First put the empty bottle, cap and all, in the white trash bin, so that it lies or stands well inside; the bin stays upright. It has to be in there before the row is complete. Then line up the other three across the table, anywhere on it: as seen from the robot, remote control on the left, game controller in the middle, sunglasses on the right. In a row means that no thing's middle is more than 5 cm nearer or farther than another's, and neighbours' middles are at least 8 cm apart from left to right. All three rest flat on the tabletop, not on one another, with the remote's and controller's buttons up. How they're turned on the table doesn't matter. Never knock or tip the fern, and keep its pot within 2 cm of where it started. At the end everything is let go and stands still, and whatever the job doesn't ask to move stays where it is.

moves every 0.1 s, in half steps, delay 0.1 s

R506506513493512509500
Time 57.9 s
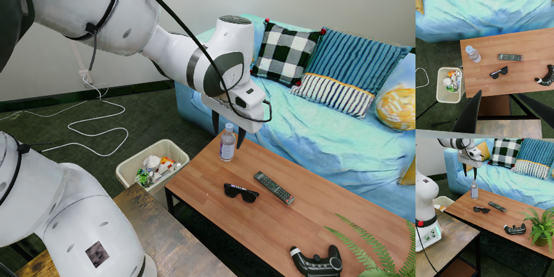C545 R516628373503600502568500427085e445508291

R513514525488524515500
R518518538481534524500
R524522550479540531500
R528524555478542535500
R531524557480542536500
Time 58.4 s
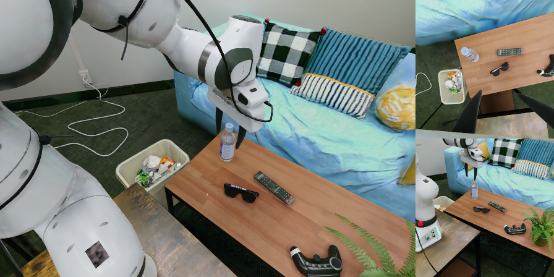C545 R517630376494600495556500417085e452509297

R533524557480542536495
R532522555482544538495
R530520555484544538500
R530520555486544540500
R530518555488542540500
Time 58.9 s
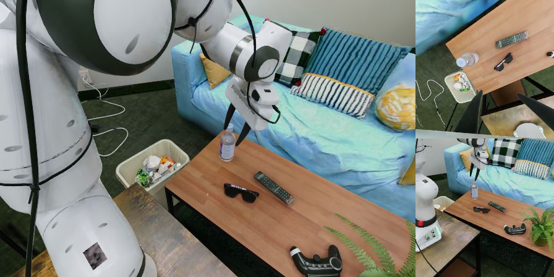C545 R521635385472595491533501406081e468514312

R530518555488542540500
R530516555491542541500
R530516555493542541500
R530516555495542541495
R530516555497542541495
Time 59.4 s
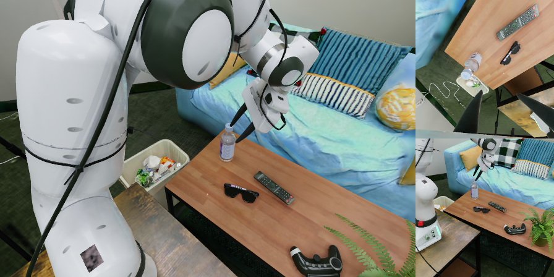C545 R525639393449586497508501400080e483523321

R530514555499542542500
R530514553501542542500
R530512553503542542500
R530512553504542540500
R523506540501528530500
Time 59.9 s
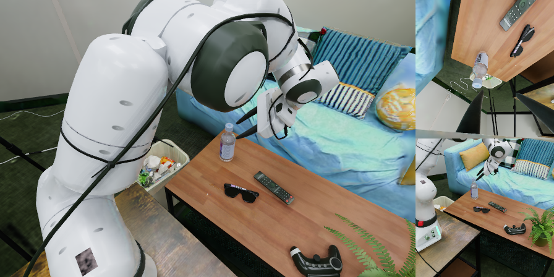C545 R529643402433573514481502402076e495533325

R520504536503526528500
R516498536505524528500
R514496537505524528500
R511494525504518522500
R511494523504516520495
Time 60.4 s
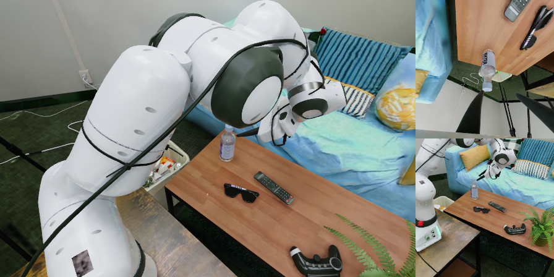C545 R532646408427562528465502406076e502540326

R510492521504514518495
R511492523504516520500
R510492521504514518500
R510494519504514518500
R510494519504514518500
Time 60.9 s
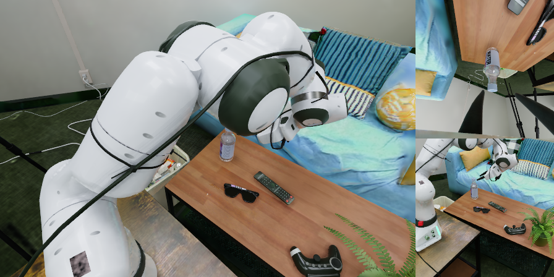C545 R533648411425556536457502410072e504543325

R508492515504510514500
R507490511501506512500
R505488509501504508500
R505488508501502508500
R503486508501502508500
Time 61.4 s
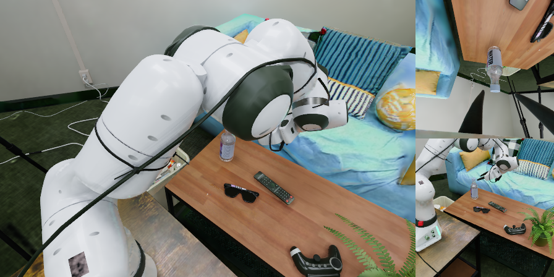C545 R534648412425552540454501411072e506544325

R505488506501502508500
R504490504501502506500
R504494502
hold
hold
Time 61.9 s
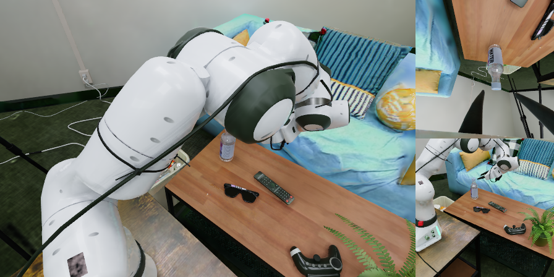C545 R534647413424550541453500412072e507545325

hold
hold
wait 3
R485510506
R469520514
R456530521
